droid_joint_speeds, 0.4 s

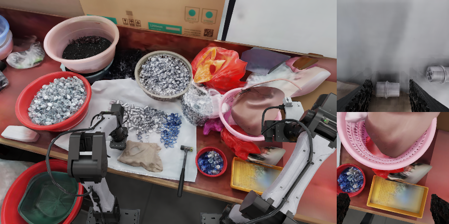R joints -36 85 109 -92 -15 -34, 261 -357 323, 45 0 -89, 2 -100 1, 94. L joints 3 107 66 -50 0 -88, 320 244 20, 0 0 -100, 100 0 0, 44. Camera -83 5 947, 55 2 -84, 5 -100 0

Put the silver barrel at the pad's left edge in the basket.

[0.00, 0.00, 0.00, 0.00, 0.00, 0.00, 0.00, -0.01, -0.02, -0.03, 0.03, -0.02, -0.02, 0.82]
